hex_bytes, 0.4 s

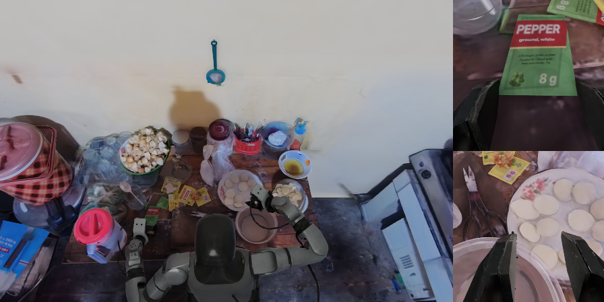R 105 1051 449, -67 62 41, 53 0 85, 37. L -345 1180 381, 7 57 82, 100 -1 -8, 65. Camera 1190, 0 83 55, 100 -1 0

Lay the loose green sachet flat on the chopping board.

80080080080080080089B8998636CB8127EB7E2502
